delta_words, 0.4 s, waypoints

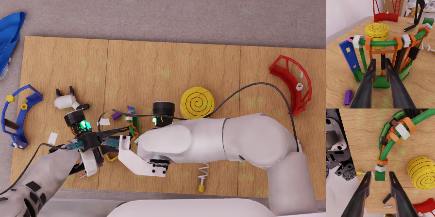R -7 923 77, -1 100 -1, 7 1 100, 25. L -75 959 117, 91 16 37, 38 0 -93, 14. Camera 1058, 0 98 18, 100 0 0

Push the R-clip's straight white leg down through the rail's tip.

R up 15 tipaway 0 open 1 L left 11 up 1 near 5 tipaway 0 close 1
